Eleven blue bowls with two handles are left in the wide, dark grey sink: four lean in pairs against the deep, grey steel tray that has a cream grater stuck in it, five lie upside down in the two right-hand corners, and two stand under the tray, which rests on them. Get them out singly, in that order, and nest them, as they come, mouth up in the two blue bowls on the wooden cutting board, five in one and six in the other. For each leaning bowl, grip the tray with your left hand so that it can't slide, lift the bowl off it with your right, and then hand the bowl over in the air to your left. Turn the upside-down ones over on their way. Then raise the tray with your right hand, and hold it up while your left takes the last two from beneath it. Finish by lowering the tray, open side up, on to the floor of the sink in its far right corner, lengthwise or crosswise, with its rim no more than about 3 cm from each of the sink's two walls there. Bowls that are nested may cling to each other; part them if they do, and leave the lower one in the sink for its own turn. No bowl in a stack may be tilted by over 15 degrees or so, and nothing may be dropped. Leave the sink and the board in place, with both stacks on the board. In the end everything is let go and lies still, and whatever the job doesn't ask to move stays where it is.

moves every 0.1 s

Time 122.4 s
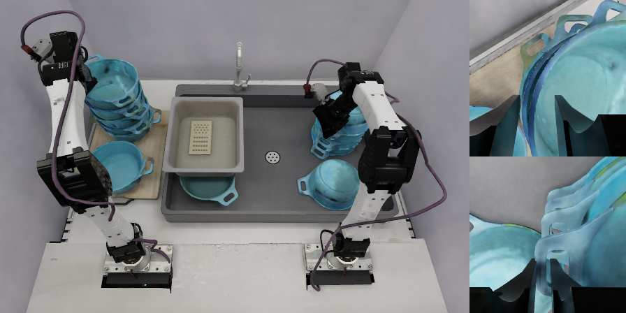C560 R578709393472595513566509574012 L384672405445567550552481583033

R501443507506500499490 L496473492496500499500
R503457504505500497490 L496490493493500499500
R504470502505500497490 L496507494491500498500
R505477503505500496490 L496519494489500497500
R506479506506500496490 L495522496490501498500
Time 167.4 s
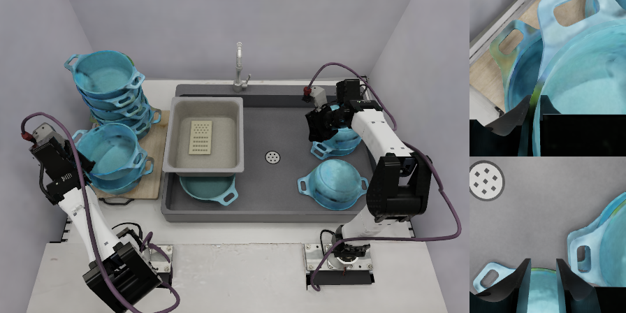C560 R567710392461584538573503568022 L387696358459560568573477564009

R526531496488494485500 L478510509500500508492
R525529494488495487500 L484508507501500507492
R522527496489495489500 L487507505502500505492
R518529495490496492500 L490508503501500503492
R516527494492497495500 L493505502
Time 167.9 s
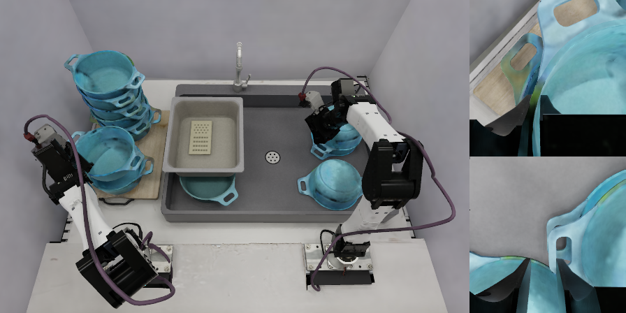C560 R573717393471591531569498572022 L383701360455558568574481565009

R514524494493498496500 L495502502
R512522495494498497500 L496502502
R510521495494499498500 L497502501
R508521496495499499500 L498502500
R508521496495499500500 L498501500
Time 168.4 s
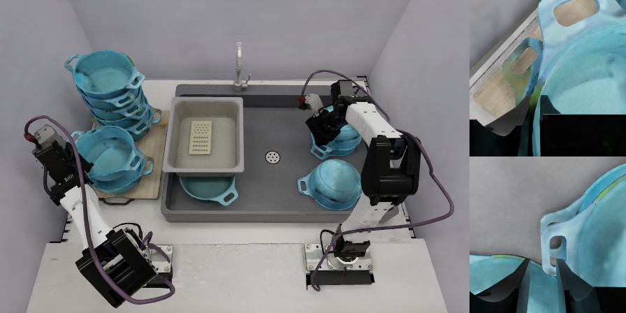C560 R575720394474592529569497573022 L382701360454557569574482564009

R508522496495499500500 L498501500
R508523495495500500500 L498501500
R507522494495500500500 L498501499
R506519492495500500500
R505519490494499501500
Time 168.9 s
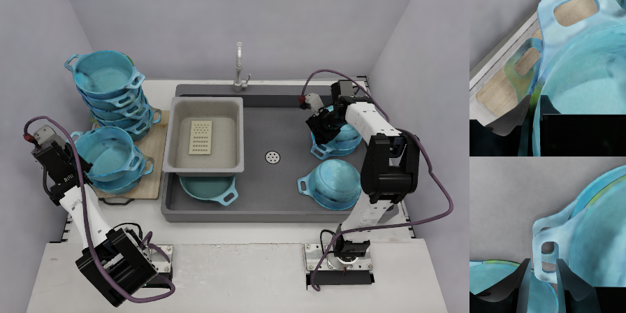C560 R575721396474592530569495573022 L381701360454557568574482565009

R505519489493499501500
R505519488493499501500 L502500501
R505519488493500501500 L502499502
R503516488494500501500 L502499501
R501511491496499501500 L502499501
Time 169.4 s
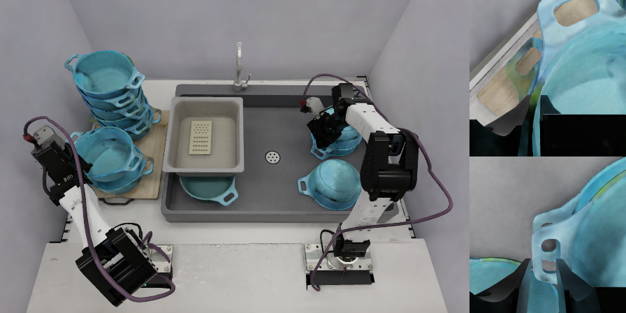C560 R577725394475593526569498573022 L381701360454557568574482565009

R499504495 L501499501
R498500498
R498500499
R498500499
hold
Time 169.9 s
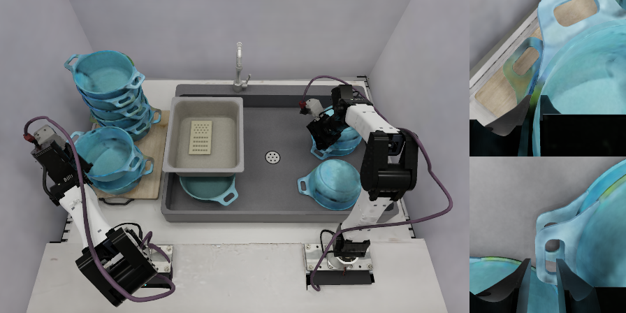C560 R577726393474593525568499573022 L381701360455557569575482564009

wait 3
R500501499499501500500 L500503501
R500502499 L501506501
R500506498497501500500 L501514501
R500509497496500500500 L501521502501500500492
R500513496495500500500 L502529501
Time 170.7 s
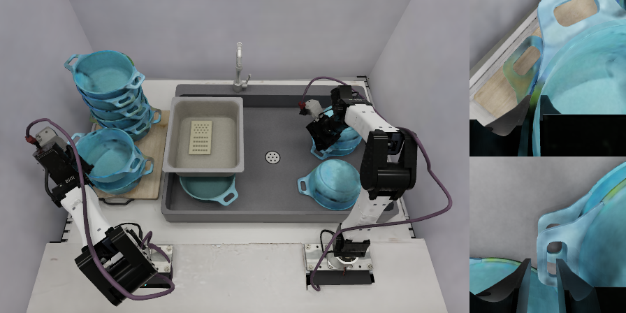C560 R577728393473593523568501574022 L381705360455557569574482564009

R500515496495500500500 L502530502
R500512496495501500500 L501522503
R500511497496501500500 L499515504
R500508497497501500500 L499509505
R500505498 L499508504
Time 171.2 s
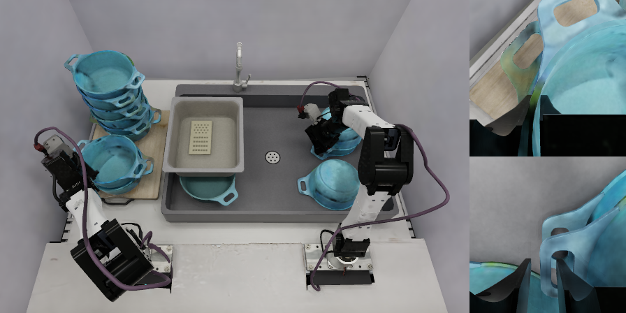C560 R577732391473594519568504573022 L382713360455558568574481564009

R500502499 L501509503
L502509502
L502507501
L502506501
L502504501
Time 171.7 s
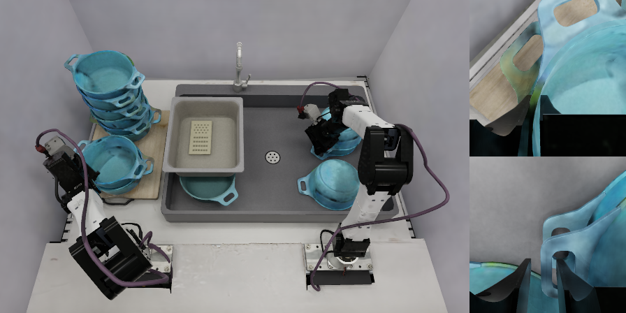C560 R577732391473595519568505573022 L381715360455556569574481564009

L502505501
R500501500499500500477 L503505500
R500500500500500500477 L503505500
R500500499499500500485 L503505500
R500500499499500500488 L503504500
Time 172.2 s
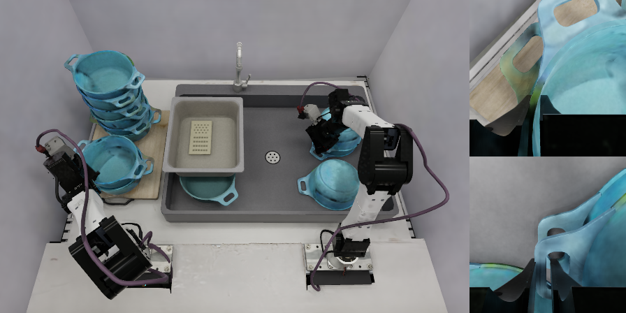C560 R577732391473595519568505573012 L381715361455556569575481564009

R500500499499500500488 L503504500
R500500499499500500488 L502502500
L501502499499500499525
L502503499499500498525
L502503499499500498523
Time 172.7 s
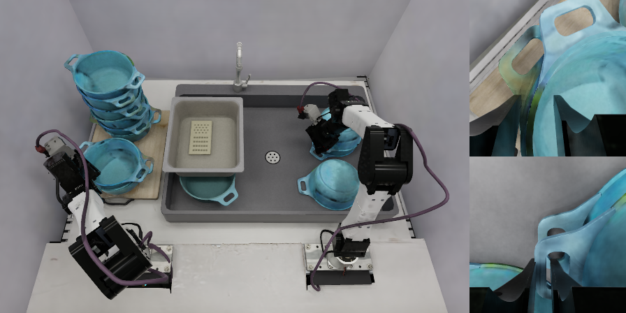C560 R577732391473595519568505573012 L381714361454555570575481564032

L502505497
L502505497
L502505497
L502505497
L502504497
L502504497
R500496501 L502501497
R500493502 L501497497
R500483504 L500486496
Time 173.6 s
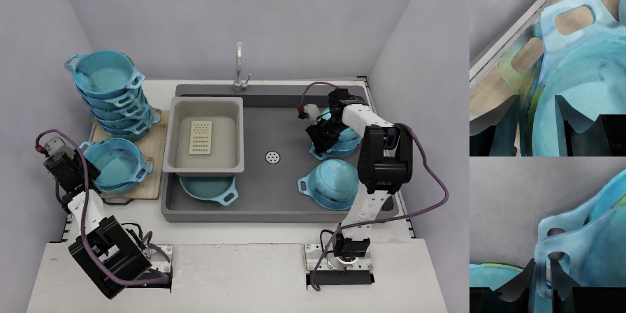C560 R577732391473595517568506573012 L381715361455556570574480564033

R500473506 L498474495
R500459508 L495463494
R500450510503500500490 L491452494501500503500
R500455511505500499490 L492460496502500504500
R501464509505500499490 L495473496501500503500
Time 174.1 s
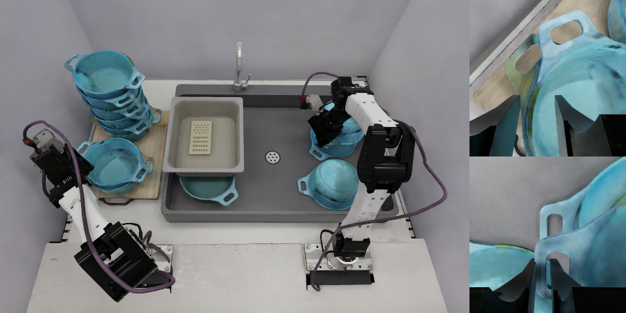C560 R577722393473595514569509572012 L380704360456558569574479564033

R501474505504499499490 L497485497
R502476505505499499490 L496488497
R502475509507499499490 L493483500502500504500
R502475511508499499490 L492480501503500505500
R502477512508499499490 L491481502503500506500
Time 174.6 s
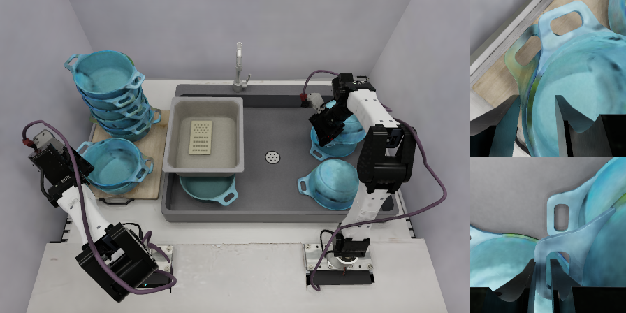C560 R577718391473596511569511572012 L382705358458561568573478565033

R501479513509499499490 L492482502503500506500
R501482512509499499490 L492483502503500506500
R501484512509499499490 L492483502503500506500
R502484512509499499490 L491482502503500506500
R502484512509499499490 L492484502503500506500
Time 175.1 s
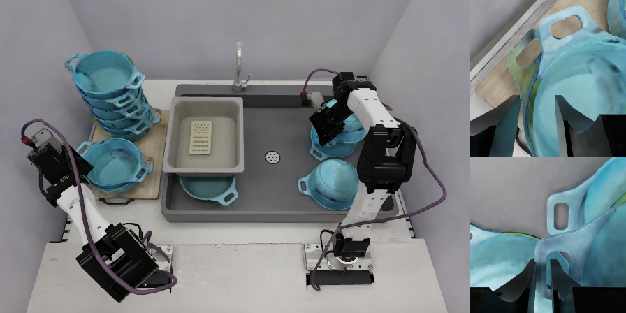C560 R577718391473596511569511572012 L381703358458560568574479564033

R501484512509499499490 L494488501503500504500
R501484512508499499490 L497494501502500502500
R501486511508499499490 L498497501
R502490509506500499490 L499499502
R502497504503500499490 L499499502
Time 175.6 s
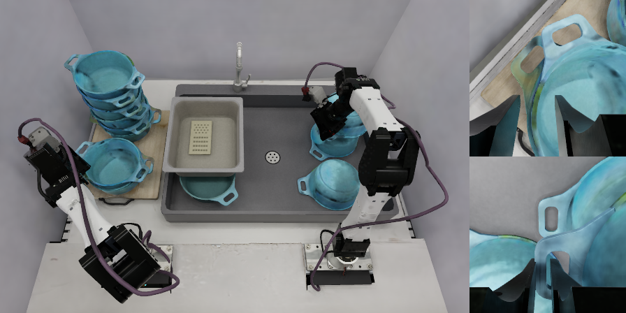C560 R576713394473595518569506572012 L380701358456557569574480564033

R501502501 L499499502
R501504499 L499499502
R501505499
R502504499
R501504499
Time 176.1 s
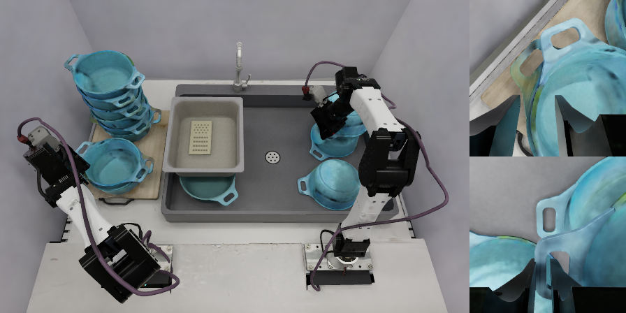C560 R577713394473594519569505572012 L379700359455556570575480564033

R501504498
R500504498
R501504498
R500504499
R500504498
R500504498
R500504498
R500504498
R499504498
R500504498
R496499498500501502490 L505499501500500499514
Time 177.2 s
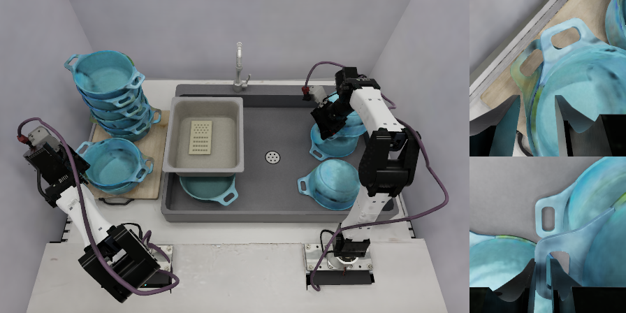C560 R577713394474595519569504573012 L379700359456557569575480564033

R492495498500502504490 L510497502501500497514
R481483497503504509490 L522493504502501494511
R472472496505507513490 L532489506503502490500
R463462495507509518490 L542485507503503488500
R457451494510510520490 L544485505503503486500
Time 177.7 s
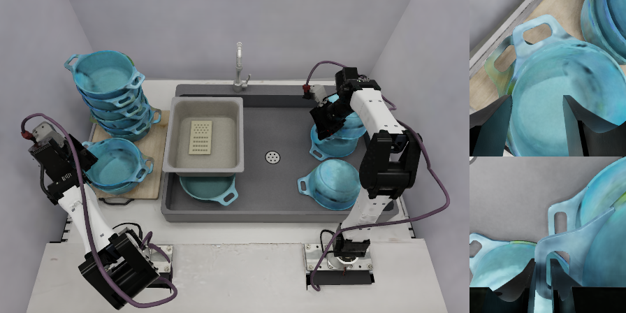C560 R573710393468592521572510568012 L387696362462556574575473560047

R458450496511509520490 L541490502502502485500
R457450496510509521490 L542493501501501484500
R458452496509509523490 L544494501500501483500
R461458496507507521490 L542493502500501484500
R460455495508507523490 L541492501500501484500
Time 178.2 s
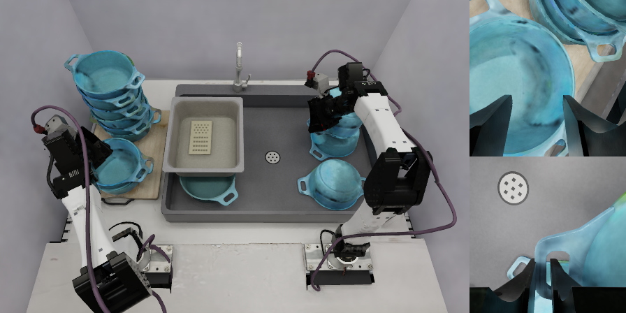C560 R562697391454582534577518561012 L402691366475557578573458554047

R459451495509506524490 L541491501500500484500
R462454495508505522490 L537493500499500485500
R461450495509504524490 L539491500499500485500
R460448496509504525490 L539490500499499484500
R464454496508503523490 L534492499499499486500
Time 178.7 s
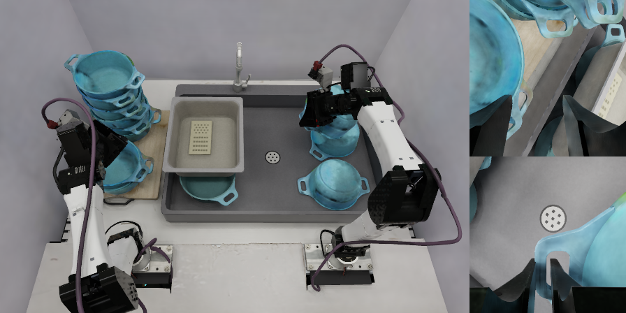C560 R552686389441569543577532555012 L417686369489557581567444548047

R463450495508502524490 L536491500499499485500
R463446495509502526490 L536490501498499485500
R467451495508501523490 L532491501498499487500
R466447493509500525490 L536490502498500486500
R465444493510499526490 L535492503497499485500
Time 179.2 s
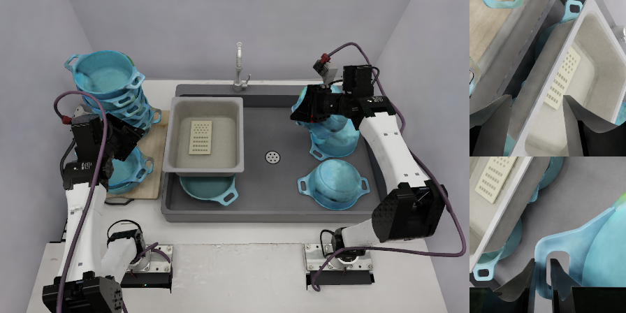C560 R543675387431552550572547551012 L431680372503556583559432544047

R468449493509498523490 L530495502497498487500
R468446492509498525490 L534492503497499486500
R468442492510497526490 L534491504497499486500
R472447491509497523490 L530490504498499487500
R471443489510496524490 L533489505498500487500
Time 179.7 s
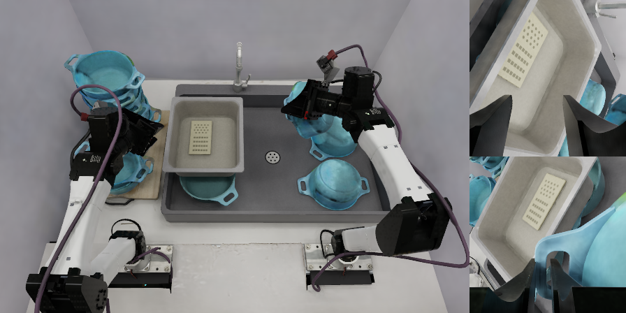C560 R534665386422534553561562550012 L445677374516556581549424543047

R470440488510496525490 L534487507499499486500
R474446488510496523490 L531486508500499487500
R474443486510495524490 L534484509500500486500
R474440486510495525490 L534482510500499485500
R477444486510495523490 L531483509500499487500
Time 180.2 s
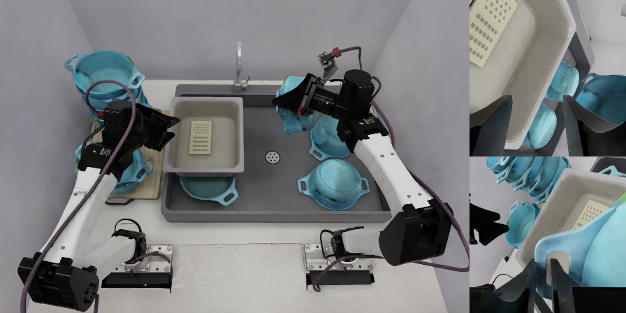C560 R527655384418516554547572551012 L456673376526555580538418543047

R476442484511494524490 L536482509500500486500
R478439483511494525490 L536481510500500486500
R481444484511495522490 L532483510500500487500
R481441483511495524490 L534482510500500486500
R481441484510495525490 L536481510499500485500
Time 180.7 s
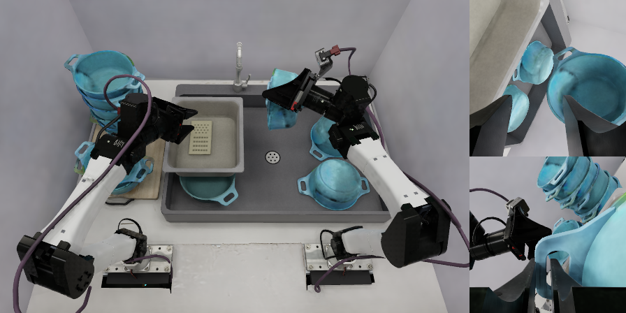C560 R519643381413493550525580555012 L471668379539551577525414544047

R484447485509496523490 L534482508500501487500
R483448486508495523490 L533481508500501487500
R485453489507496522490 L528483507500500488500
R485457490506496521490 L526483506500501489500
R490465491505497517490 L519486505500500492500
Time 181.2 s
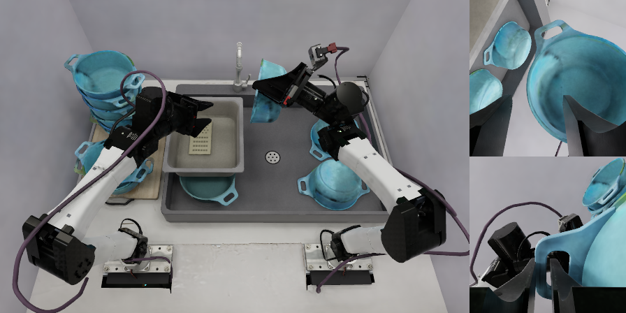C560 R511632378415473545504582557012 L482664383547546575514412545047

R494466491506497515490 L514489503501500494500
R496468491506498514490 L512491501501500495500
R495469491506498514490 L512492500501501496500
R494471491505497513490 L511494500500501497500
R495472491505498512490 L510494500
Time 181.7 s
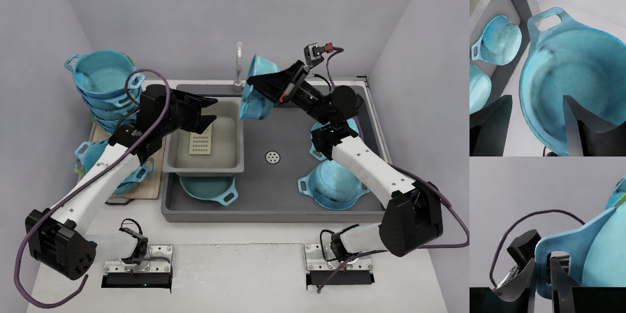C560 R509627377417464542494582557012 L485662384549544575510411545047

R498474492505499510490 L508494499
R498473491506499510490 L507495498
R498472491506498510490 L505497498501500498500
R498472491506498510490 L505497498
R499474492506498509490 L505498498
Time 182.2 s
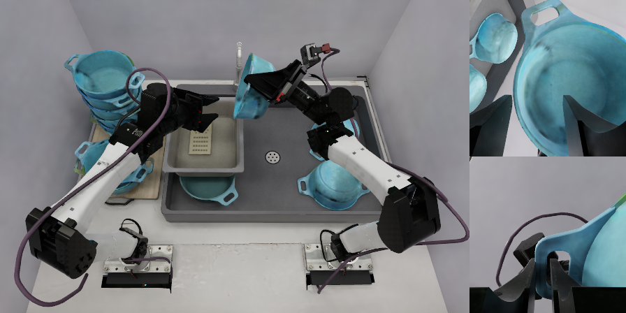C560 R507626377418461541489582557012 L486661384550543575509411545047

R500474491506499508490 L504499498
R502474491507500507490 L503501498
R502474491507500507490
R502475491506500506490
R502475491506499506490 L499502500
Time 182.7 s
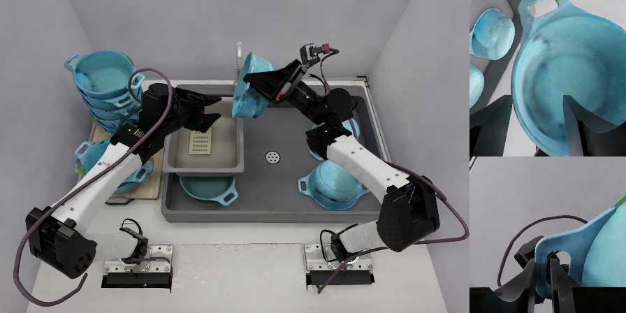C560 R507625376419459541487581557012 L488660384551542575508411544047

R502477491506499506490 L498503500
R502480493505500505490 L498503500
R502487495504500503490 L499503500
R501495498 L499503500
L499503500
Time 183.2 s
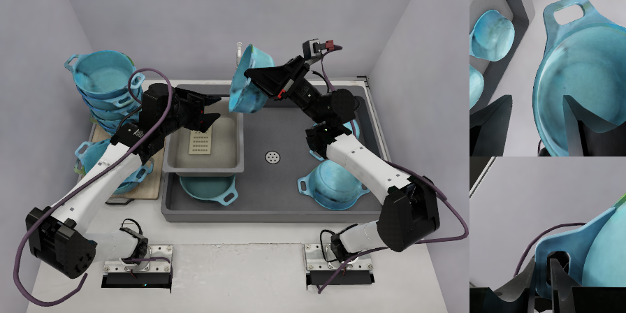C560 R507619374421452538483577562012 L487660384551542576508411544047

R500502501 L499503499
R500502501 L500503499
R500502501
R500502501
R500502501
R500502501
R500502501
R500502501
R500502501
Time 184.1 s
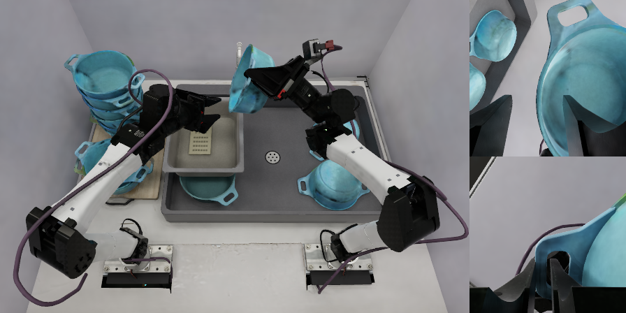C560 R507619374421452538483577561012 L487661384550542575508411545047

hold
hold
hold
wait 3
L503501502500501501500
L506502503
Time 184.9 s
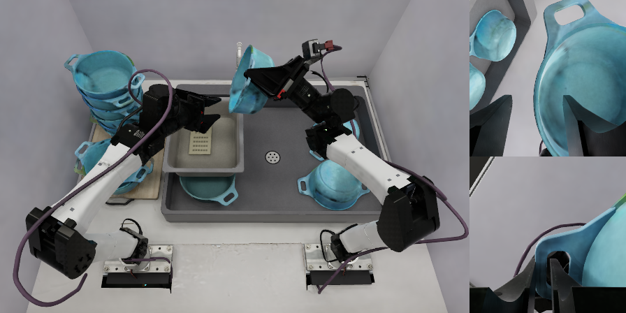C560 R507619375421453539483578561012 L488661383551542575508411544047

L514504507500503501500
L521506511500504502500
L528509516500504502500
L531506518501504502500
L529497517503502501500
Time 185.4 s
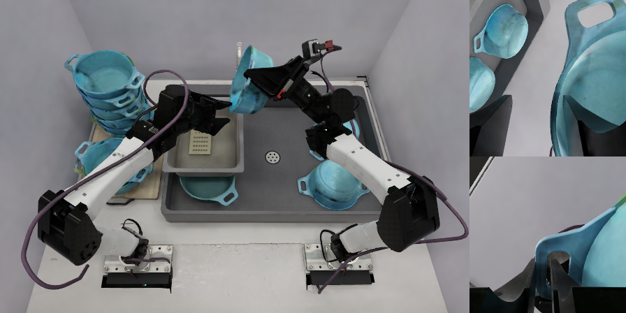C560 R507619375421453538483578561012 L496668386553547571513413547047

L525491516504501500500
L519489513504500499500
L514490512504499499500
L508490510503499499500
L505489509503499499500
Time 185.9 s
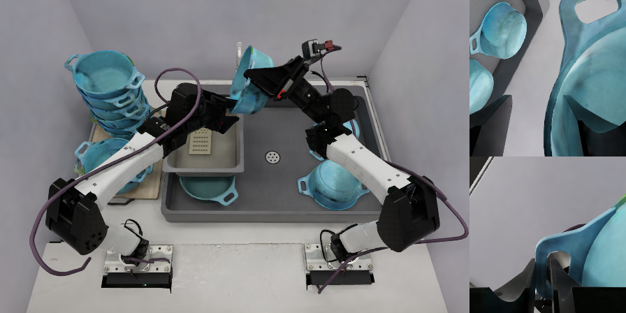C560 R507619375420453538483578561012 L501668387554546571515412546047

L503489508502499498500
L503489508
L503490508
L503490507
L503492506
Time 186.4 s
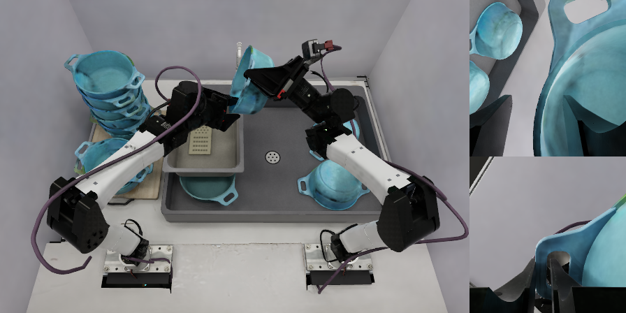C560 R507619375420453538483578561012 L502667388554545572514412545047

L501495504
L500499503500499500460
L500501501500500500460
L499501501500500501464
L499501500500500501491
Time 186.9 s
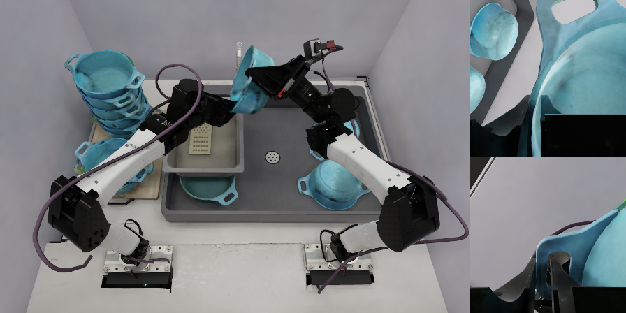C560 R508619375421453540484578561012 L502665389554543572513411544010

R498500497 L499501500500500501491
R498500498 L500501500500500501492
R498500498
R498500498
R499500498
R498500498
R498500498500499500514
R499500498500499500510
R498501498500499500510
R499502500
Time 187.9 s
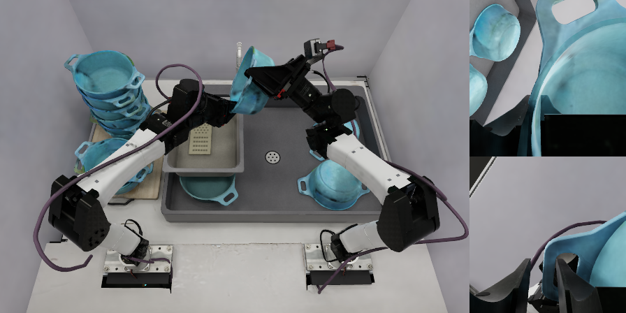C560 R508619375421452539484577562023 L502666390553544572514411544010

R499502500
R499502500
R499502500
R499502500
R501503499
R503505498
R511510494
R519515490498500499500
R528522486498501496500 L495499499500499500492
R533526485499502492500 L490498500500498500492
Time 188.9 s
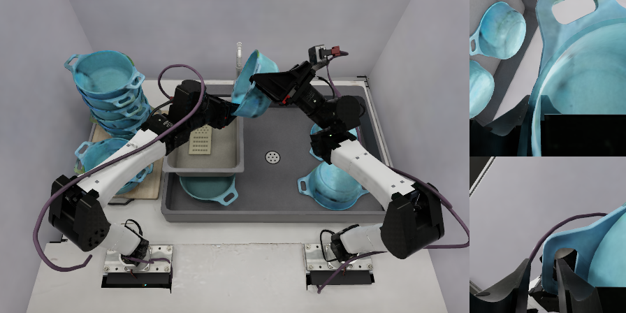C560 R512621372421453539485577562023 L503667388554545571518411543010

R532529487499504487500 L473498500501494503492
R529530490499506483500 L458499498502492506491
R519530500496506485500 L462497496502493506491
R513543513491508483500 L459496489504495507492
R509553524487508482500 L460500485504496509492
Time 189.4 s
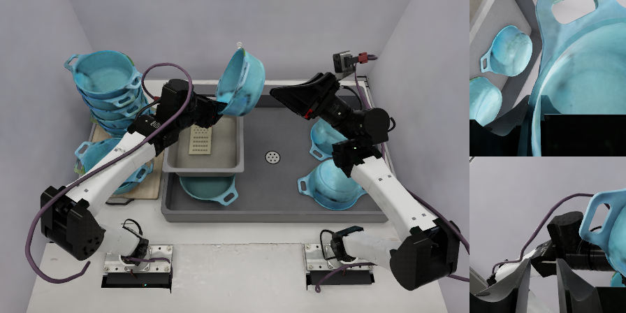C560 R521620362417458536495570571023 L492666388544548576520412544010

R511558528486510480500 L454507483503496512492
R511551524487509483500 L462508486502496510492
R512549520489509483500 L462508485502496511492
R513548519489509483500 L462509483502496512492
R516550520490510481500 L455512480501496514492
